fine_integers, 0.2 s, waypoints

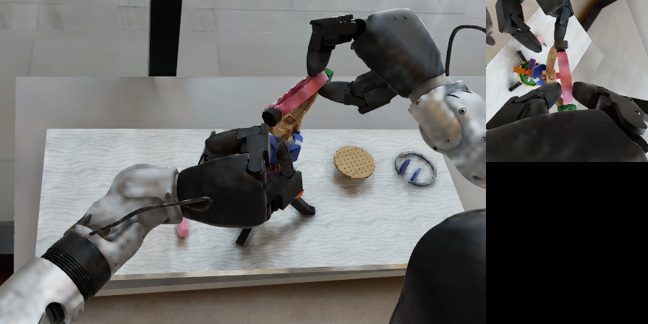R 343 11 316, 20 59 -78, 63 53 56, 11, tips -18 90 121, -16 109 113, -53 60 56. L 301 67 257, 88 -48 1, -48 -88 1, 29, tips 3 64 128, 2 100 131, 42 40 58. Camera -135 202 780, 61 -16 -78, -8 -99 14
34314,1120,31630,-10918,-27151,-10227,1113,-1807,9029,12114,-1623,10912,11333,-5336,5990,5648,30126,6680,25735,19293,-4753,19427,2853,252,6361,12769,208,9953,13103,4234,4037,5844

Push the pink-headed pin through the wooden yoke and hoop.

34291,1137,31651,-10896,-27165,-10233,0,-1806,9038,12106,-1632,10939,11343,-5334,5990,5639,30241,6469,25191,19430,-4889,19332,3437,252,6364,12769,208,9953,13103,4234,4038,5841
